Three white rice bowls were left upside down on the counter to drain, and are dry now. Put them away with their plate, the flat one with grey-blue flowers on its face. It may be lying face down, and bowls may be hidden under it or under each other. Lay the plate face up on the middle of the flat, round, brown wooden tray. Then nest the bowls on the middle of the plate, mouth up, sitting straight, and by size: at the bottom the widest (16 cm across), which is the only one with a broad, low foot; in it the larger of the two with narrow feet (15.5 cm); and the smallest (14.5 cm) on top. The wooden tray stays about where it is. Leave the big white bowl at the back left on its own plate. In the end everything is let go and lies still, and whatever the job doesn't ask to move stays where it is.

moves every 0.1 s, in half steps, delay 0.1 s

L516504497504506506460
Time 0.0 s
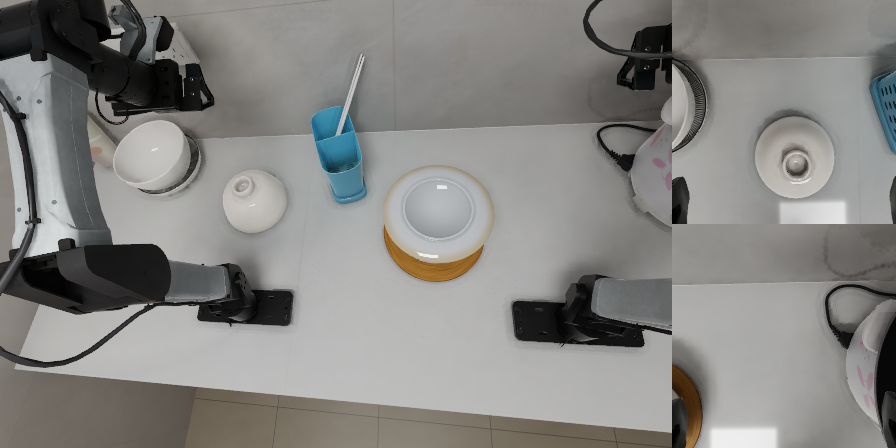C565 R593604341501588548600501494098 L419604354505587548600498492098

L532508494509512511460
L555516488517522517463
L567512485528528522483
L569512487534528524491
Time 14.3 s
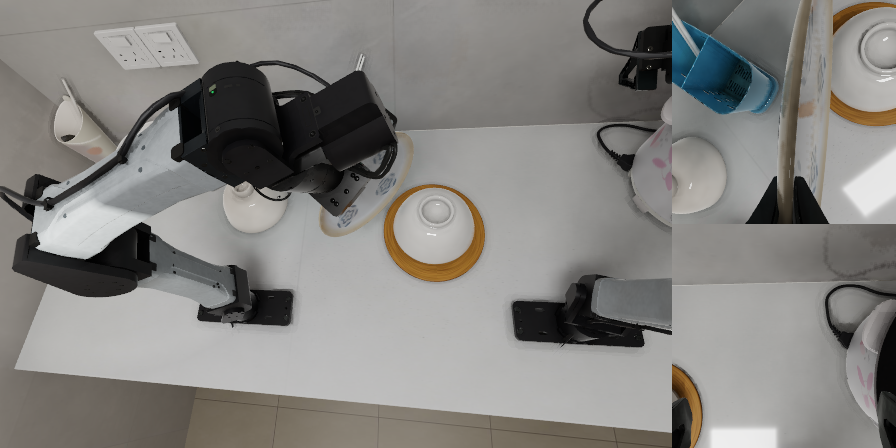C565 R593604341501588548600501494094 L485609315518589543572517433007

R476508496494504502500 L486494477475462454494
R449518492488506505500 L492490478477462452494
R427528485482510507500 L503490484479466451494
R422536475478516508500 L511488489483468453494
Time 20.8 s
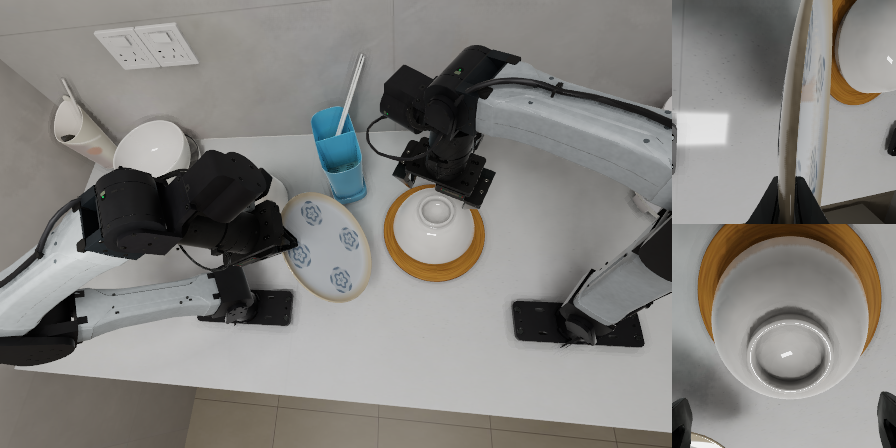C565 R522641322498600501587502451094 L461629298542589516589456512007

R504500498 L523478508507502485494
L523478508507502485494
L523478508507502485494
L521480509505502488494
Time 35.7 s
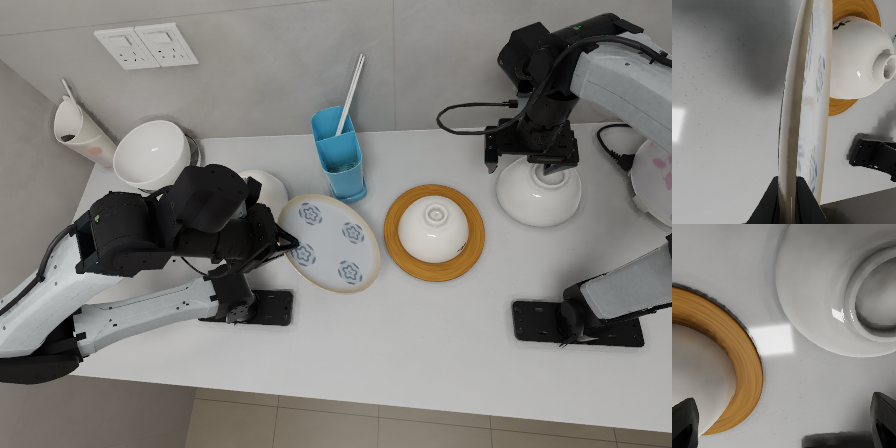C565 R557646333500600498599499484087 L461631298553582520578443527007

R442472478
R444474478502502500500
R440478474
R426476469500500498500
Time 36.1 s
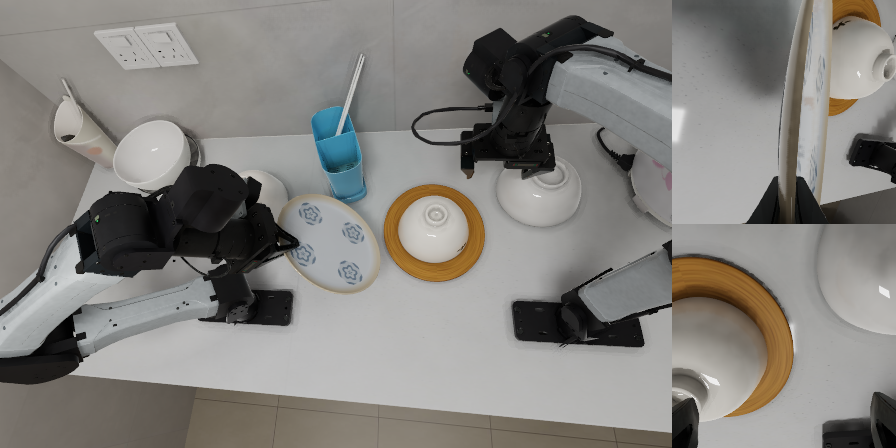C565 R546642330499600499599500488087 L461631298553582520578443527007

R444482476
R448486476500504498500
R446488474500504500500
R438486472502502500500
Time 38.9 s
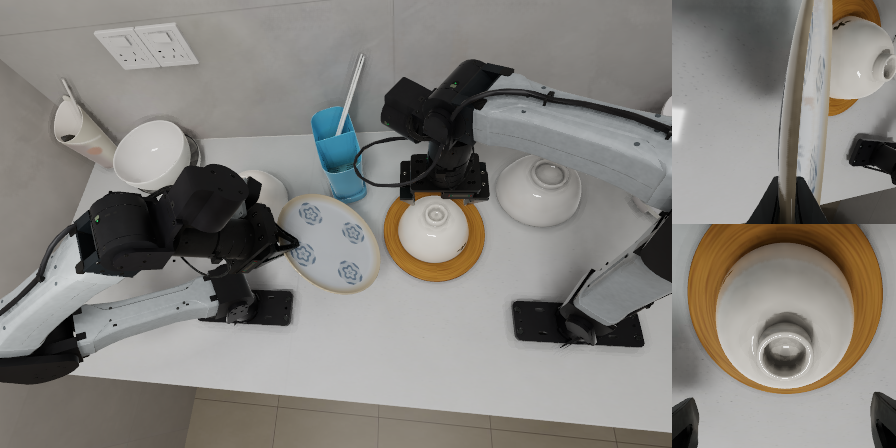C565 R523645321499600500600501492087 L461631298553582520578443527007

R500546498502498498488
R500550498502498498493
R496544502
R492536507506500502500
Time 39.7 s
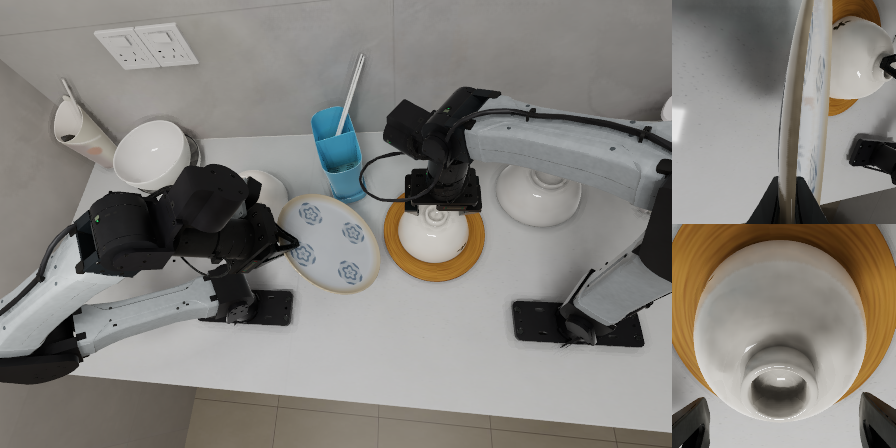C565 R523655320499600499600501492076 L461631298553582520578443527007

R496520502
R500524500
R500520500
R500516500
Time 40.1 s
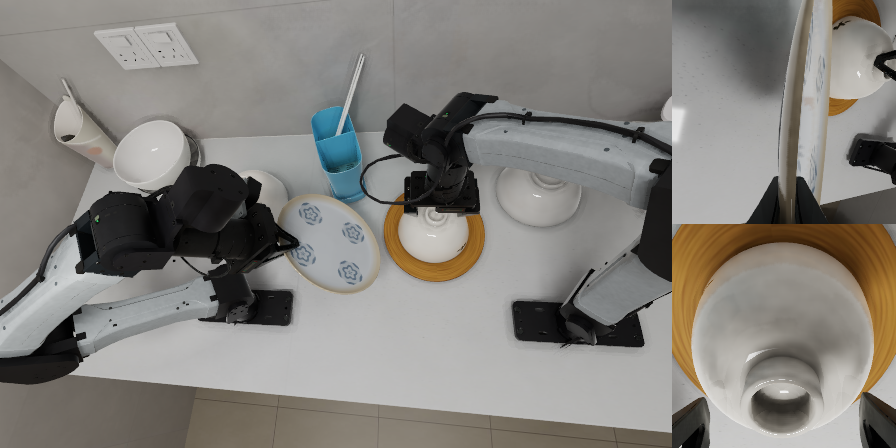C565 R523657321499600500600501492076 L461631298553582520578443527007

R498514500
R500512500
R500510500
R502508500
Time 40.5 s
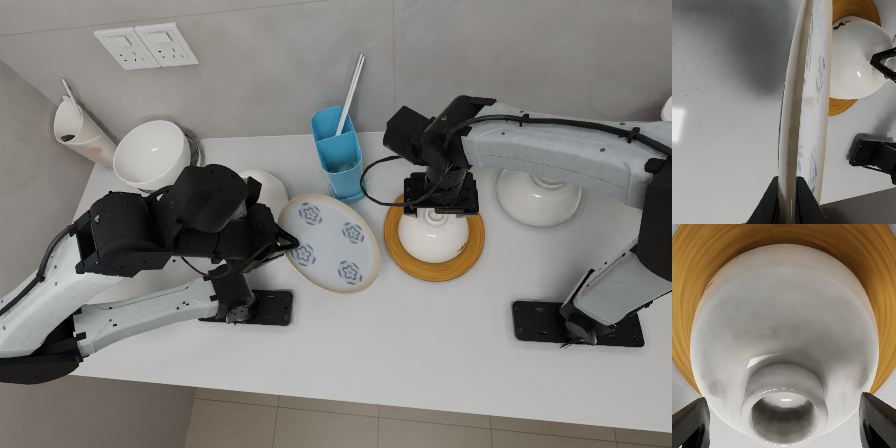C565 R523659321498600500600502492076 L461631298553582520578443527007

R502508498
R502508498
R502508498
R502508498
R502508498
R504508498
R504506498
R504502502
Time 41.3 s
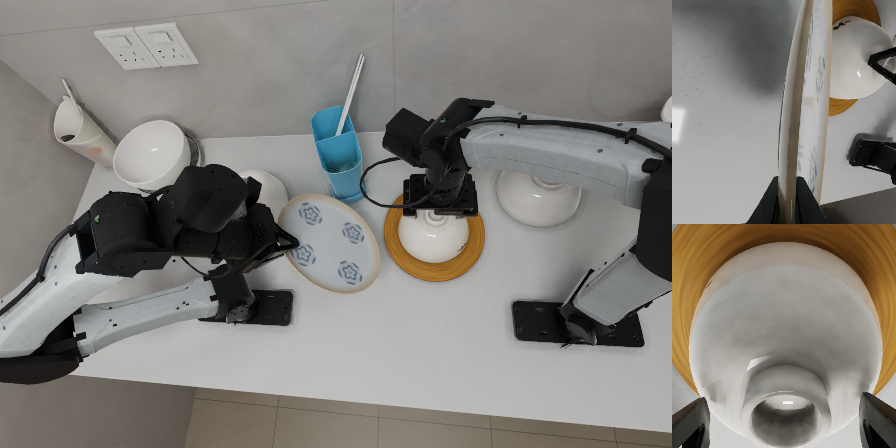C565 R522659321499600500600501492076 L461631298553582520578443527007

R502500502
hold
R502500502502500498460
R502500504502500498460
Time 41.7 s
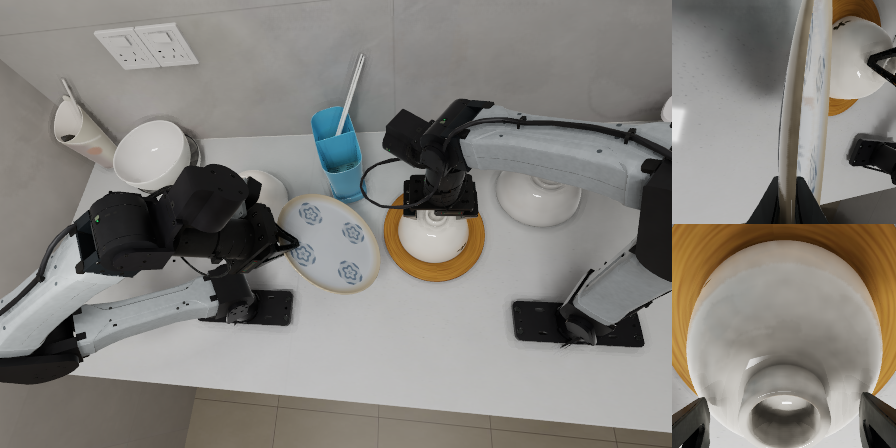C565 R523659320499600500600501492066 L461631298553582520578443527007

R502500504502500498460
R500500504502500498460
R500500504502500498460
R500500504502500498460
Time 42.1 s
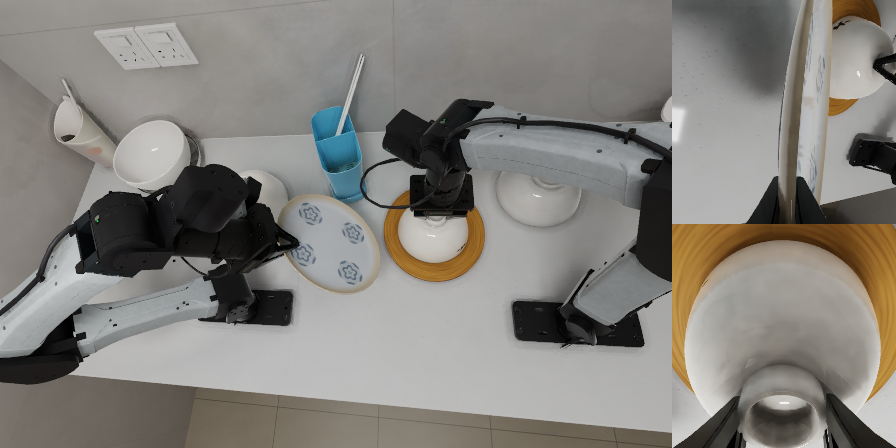C565 R523659320499600500600501492041 L461631298553582520578443527007

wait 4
R500488504
R500476502
R495442482504496502490
R491410459504492504490
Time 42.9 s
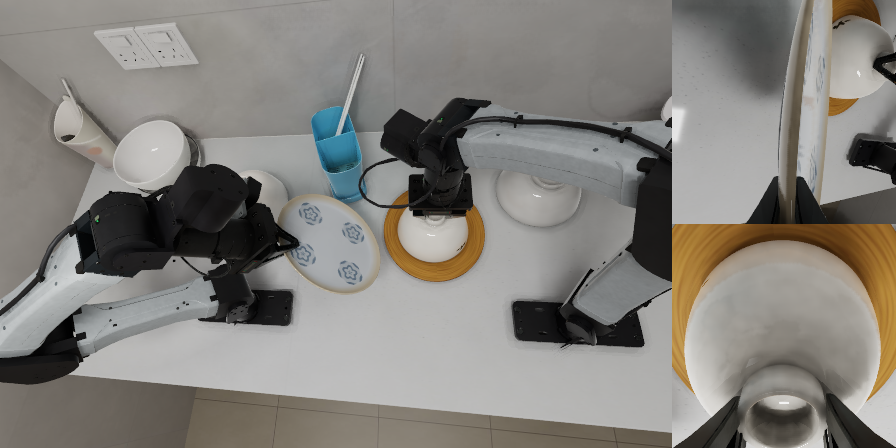C565 R522659320501600500600499493041 L461631298553582520578443527007

R485408433504486506490
R486418417505484508490
R492434408503484508490
R501452434500492504490
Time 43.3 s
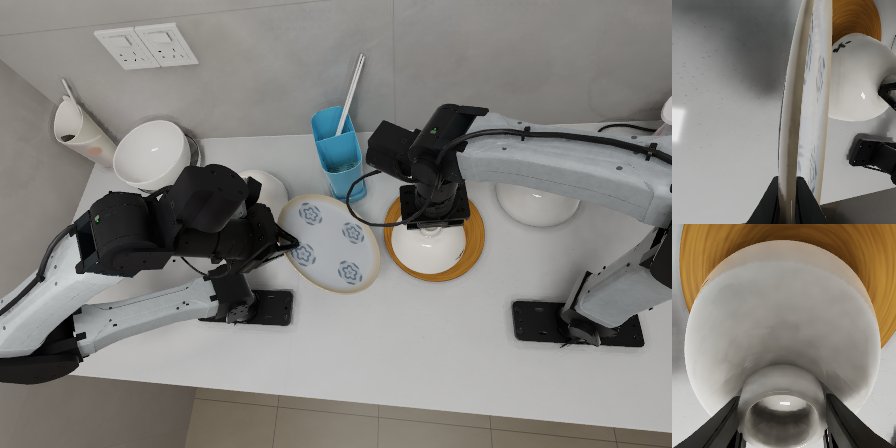C565 R518651311501600501600499503041 L461631298553582520578443527007

R502462436500492504490
R501468430500490504490
R496466416500488506490
R501468430499490508490
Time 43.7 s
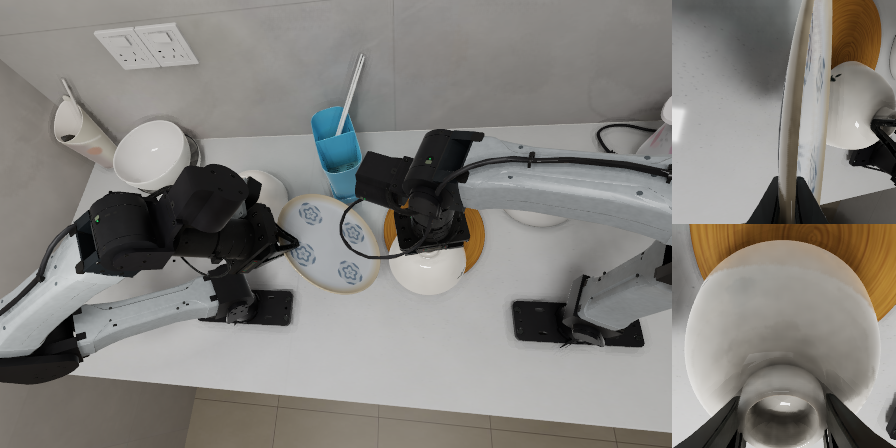C565 R516649300502600501599498511041 L461631298553582520578443527007

R503472432498492506490
R503476426496490506490
R500476412496488506490
R503476428496490506490
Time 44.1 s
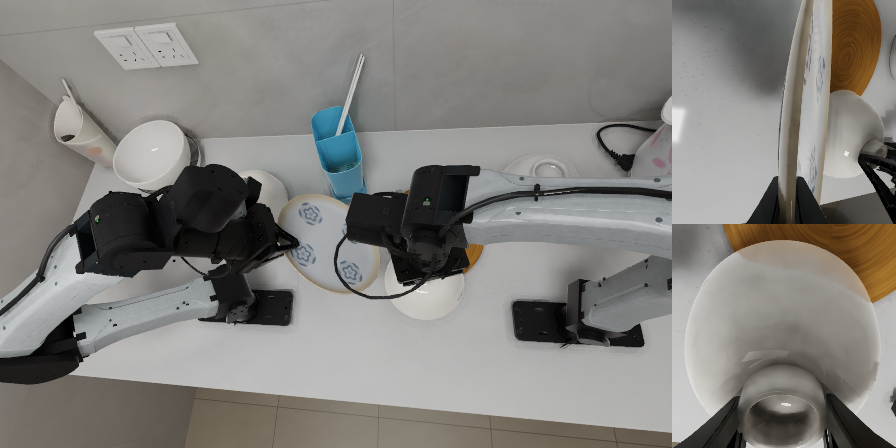C565 R513647288502600502598498520041 L461631298553582520578443527007

R503478432496492506490
R503480430496492506490
R501482426496490506490
R501482432494490506490
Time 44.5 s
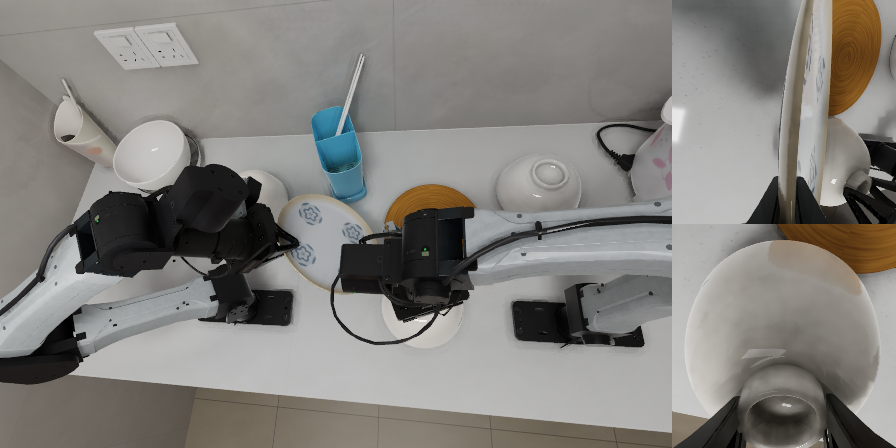C565 R512647276502600502596498529041 L461631298553582520578443527007

R503496454494496506490
R502506470494500506490
R502514478494500506490
R501512480494500506490
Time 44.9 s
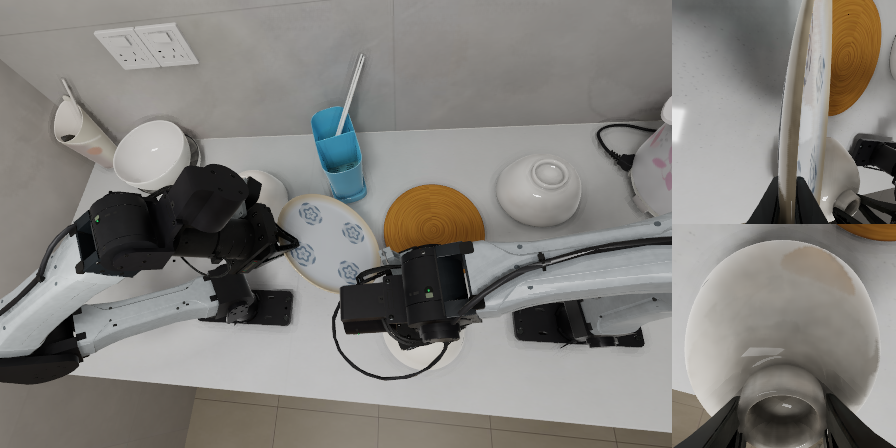C565 R512649269502600502594497534041 L461631298553582520578443527007

R497508482494500506490
R495504482495500508490
R495506482494500506490
R497508484494498506490
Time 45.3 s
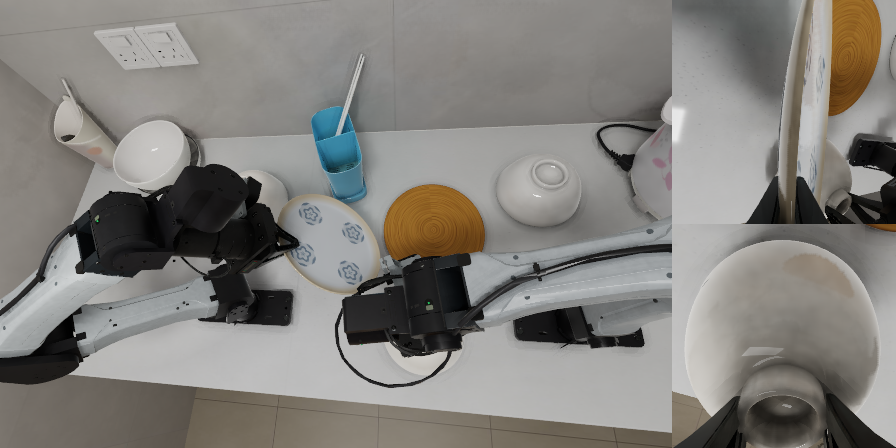C565 R512652267501600502594498534041 L461631298553582520578443527007

R497508484494498504490
R499504486494500504490
R499498488494500504490
R499494490494500504490
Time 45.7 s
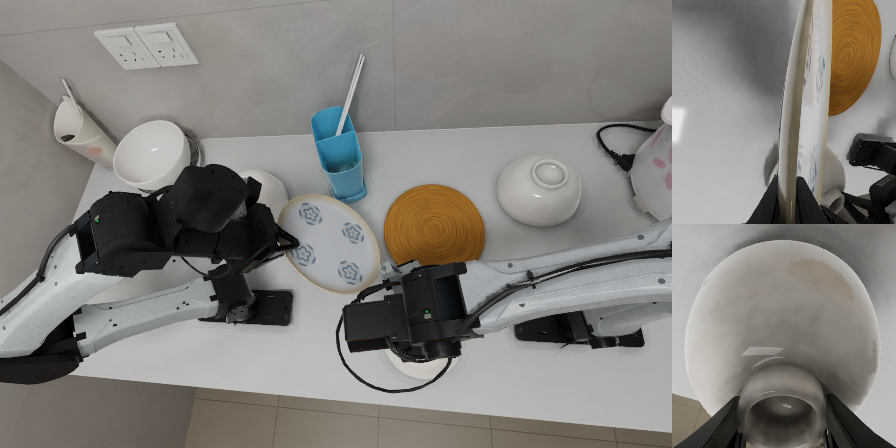C565 R511654266501600502594498535041 L461631298553582520578443527007

R501494492494500504490
R501494492494500504490
R504492494494500504490
R504492494
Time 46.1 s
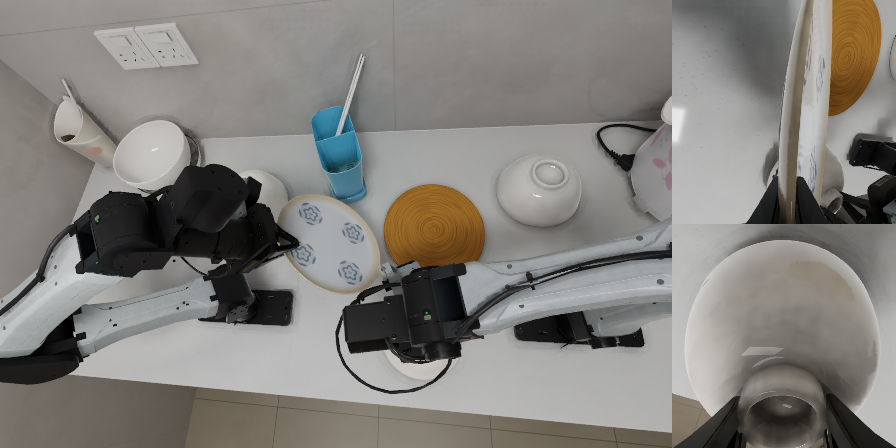C565 R511654266501600502594499535041 L461631298553582520578443527007

R504492494494500504490
R503490492494500504490
R503490492494500504490
R501490492494500504490
R502490494494502504490
R502490494494502504490
R502490494494500504490
R502502494494500504490
R502510494494500504490
R502514494
R499512492494500504490
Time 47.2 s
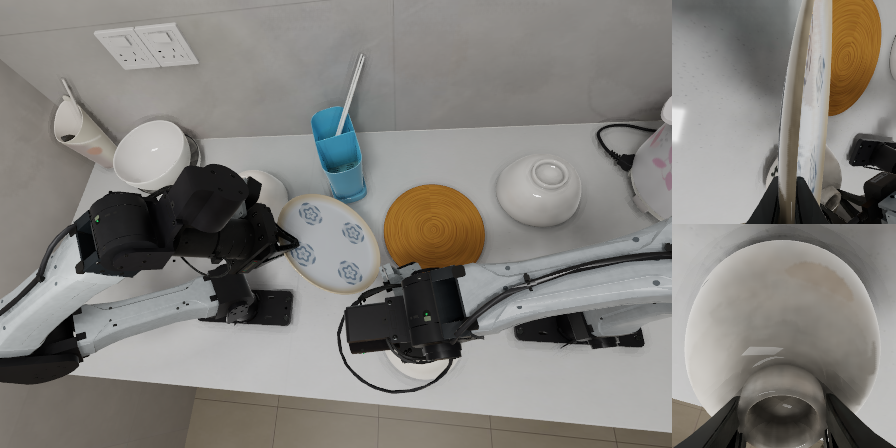C565 R512656266501600502594498535041 L461631298553582520578443527007

R497510492494500504490
R497510492494500504490
R499506492494500504490
R499504492494500504490
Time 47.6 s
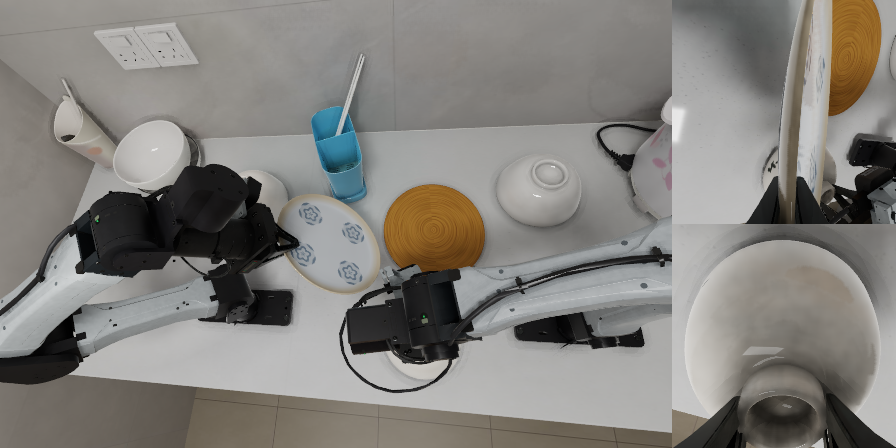C565 R512659266501600502594498535041 L461631298553582520578443527007

R499504492494500504490
R499504492494500504490
R499502492494500504490
R502502494
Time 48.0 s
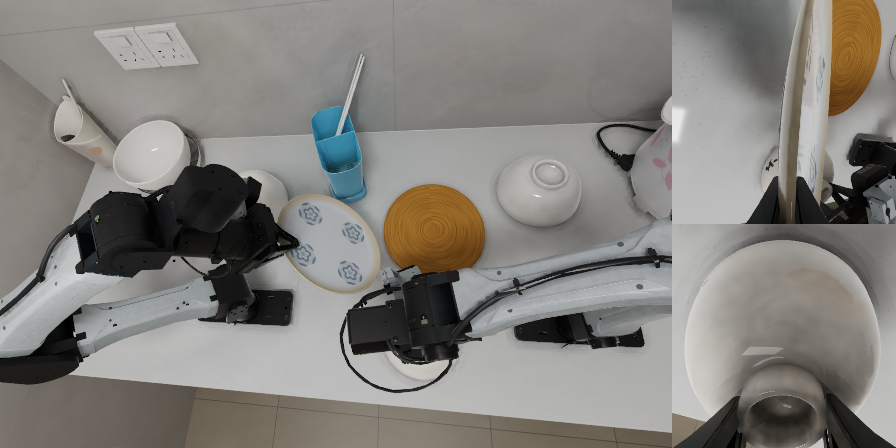C565 R511660266500600502594499535041 L461631298553582520578443527007

R504502494
R504502494
R504502494
R506502496
R506502496
R506502496
R506502496
R506500496
R506500496
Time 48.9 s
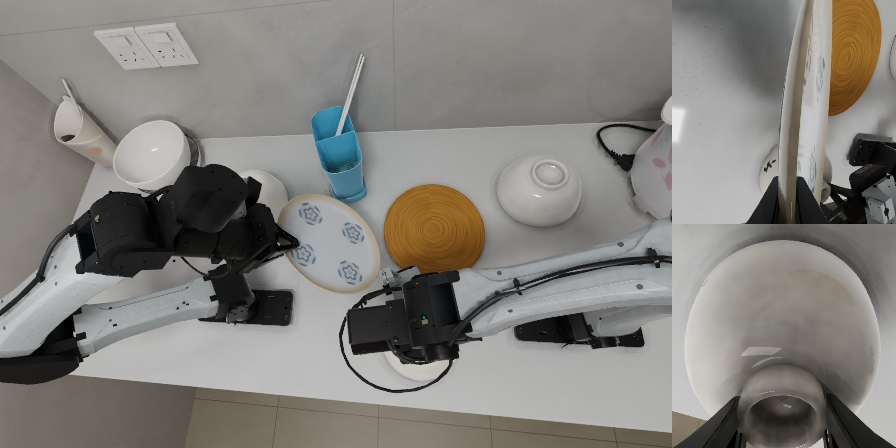C565 R511661265500600501594500535041 L461631298553582520578443527007

R506500496
R506500496
R506500496
R506500498
R506500498
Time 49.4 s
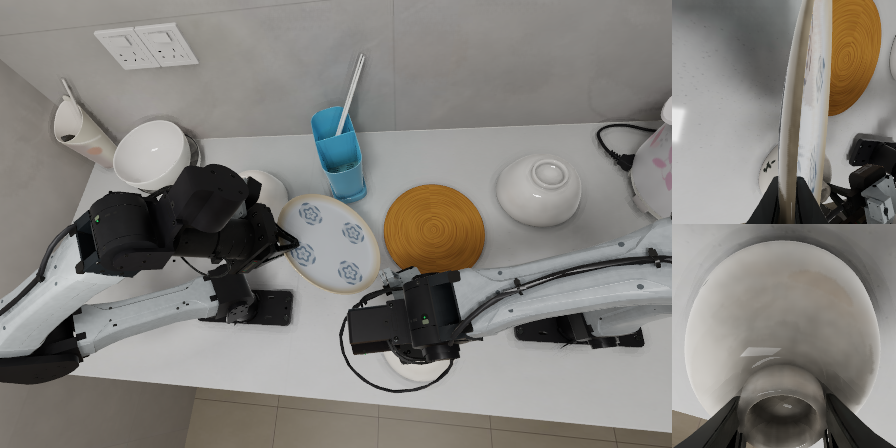C565 R511661265499600501594501535041 L461631298553582520578443527007

R506500498
R506500498
R506500498498500500540
R506498498500500500540
R504498498500500500540
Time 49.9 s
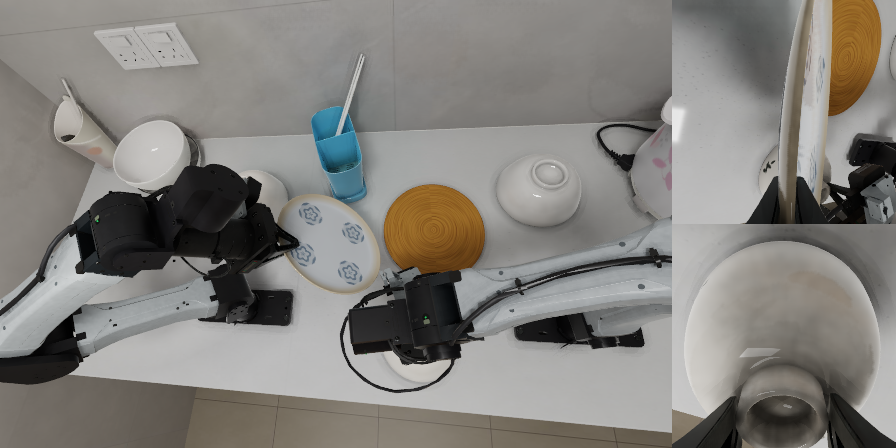C565 R511661265499600500594500535061 L461631298553582520578443527007

R500492498498500502516
R498492500498500502511
R498492500498500502505
R498492500
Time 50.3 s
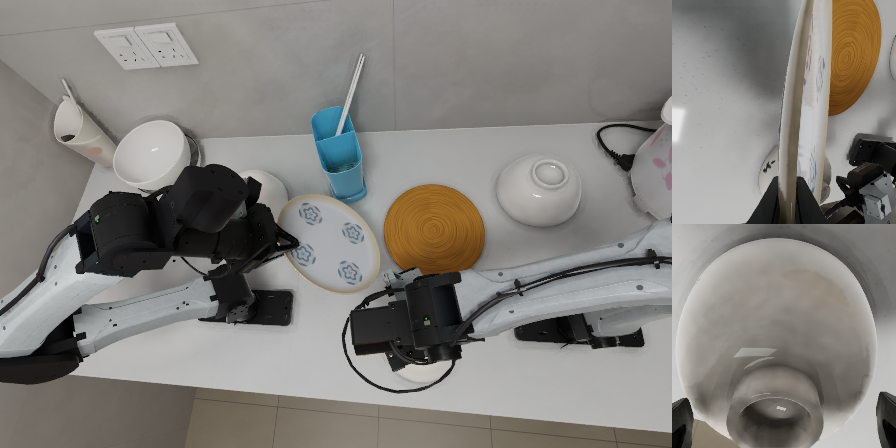C565 R512662265500600500594500535093 L461631298553582520578443527007

R498492500
R498492498
R498492498
R498492498
R500466500
R500438500
R511418517498504500500
R524410534498508498500
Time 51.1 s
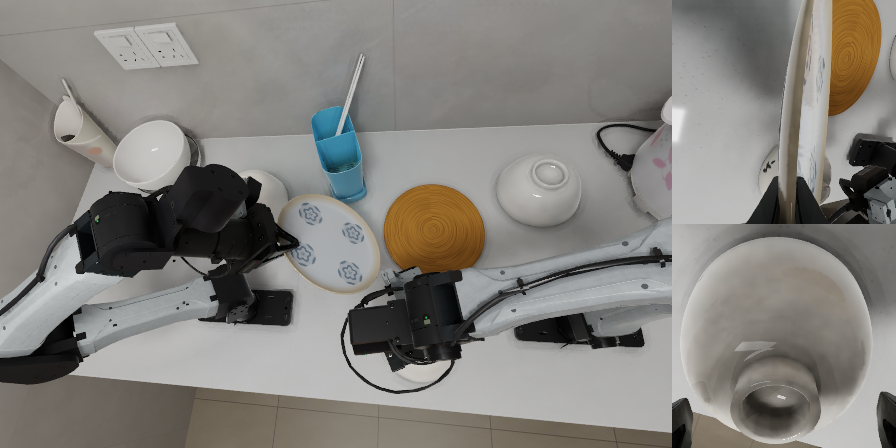C565 R511658265500600500594500535093 L461631298553582520578443527007

R543420547500510494500
R556436556499510490500 L506498496
R558444558497508490500 L509494489498502498495
R561448564497508490500 L513492487498504496495
